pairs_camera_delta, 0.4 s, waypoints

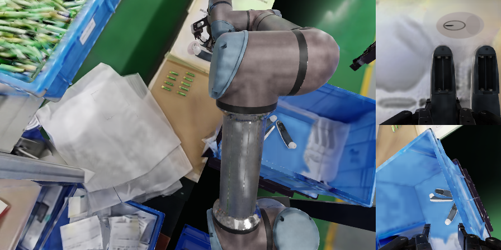R 553 -200 735, -34 50 79, 64 -49 59, 43. L 112 -356 1018, 1 27 96, -40 88 -24, 33. Camera 903, -1 -27 -96

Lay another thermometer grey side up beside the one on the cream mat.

R: position x=+0 y=+0 z=+0 grip=-1 | L: position x=+0 y=+1 z=+0 grip=+15
